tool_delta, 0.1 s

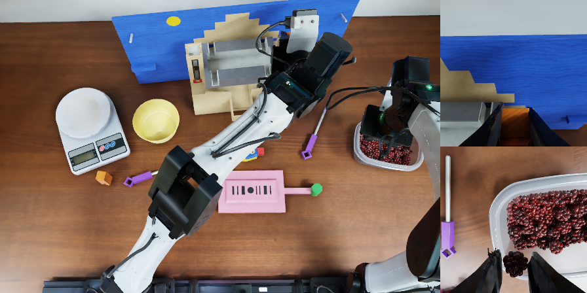R 341 779 315, 5 99 16, 95 0 -30, 19. L 139 663 496, -10 38 92, 99 0 11, 22. Camera 895, -1 94 35, 100 1 0

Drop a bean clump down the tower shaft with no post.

R500500498500501500493 L500500500500500500478
